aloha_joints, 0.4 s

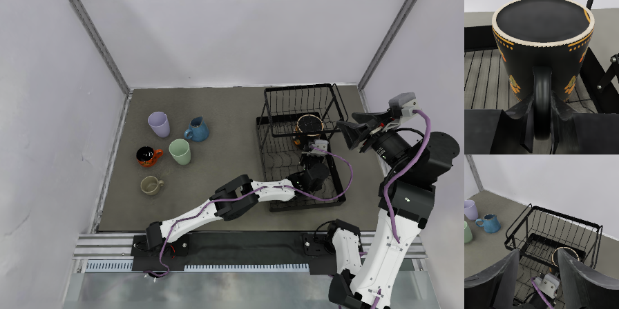R joints -24 41 72 -28 -54 0, 226 -255 438, 87 49 1, 49 -87 1, 43. L joints -71 160 126 34 -66 -1, 360 -256 80, 100 -9 -2, -9 -100 1, 12. Camera -154 20 962, 48 3 -88, 0 -100 -3
[-1.231, 2.799, 2.191, 0.594, -1.143, -0.015, 0.15, -0.421, 0.722, 1.252, -0.493, -0.936, 0.000, 0.50]

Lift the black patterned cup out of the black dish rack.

[-1.258, 2.702, 2.109, 0.546, -1.174, -0.020, 0.00, -0.421, 0.722, 1.252, -0.493, -0.936, 0.000, 0.52]
